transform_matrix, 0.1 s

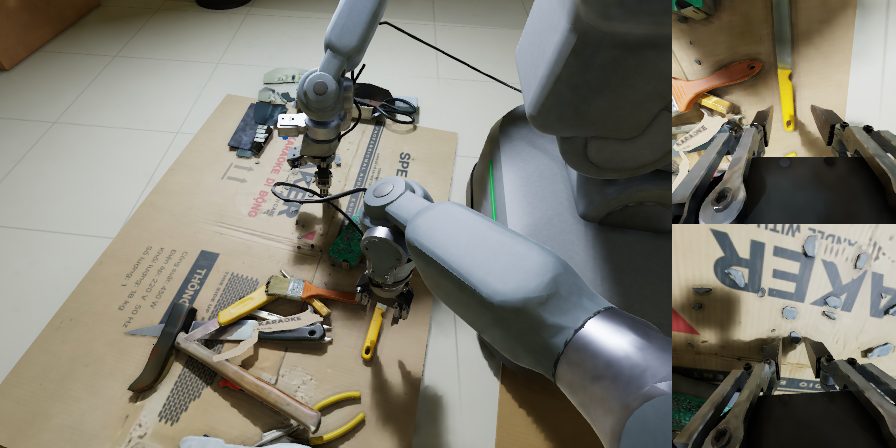R 383 -106 14, 1 -8 -100, 17 -98 9, 30. L 212 229 61, -1 0 -100, -97 23 1, 47. Camera 238 538 729, 11 -60 -79, -98 -18 0
right matrix: 0.985 0.169 0.013 0.383 0.170 -0.982 -0.084 -0.106 -0.002 0.085 -0.996 0.014; gripper: 0.030
left matrix: -0.232 -0.973 -0.005 0.212 -0.973 0.232 0.004 0.229 -0.003 0.006 -1.000 0.061; gripper: 0.047

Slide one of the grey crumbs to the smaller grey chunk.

right matrix: 0.985 0.172 0.004 0.382 0.172 -0.984 -0.038 -0.108 -0.002 0.038 -0.999 0.013; gripper: 0.029
left matrix: -0.232 -0.973 -0.005 0.212 -0.973 0.232 0.004 0.229 -0.002 0.006 -1.000 0.061; gripper: 0.046
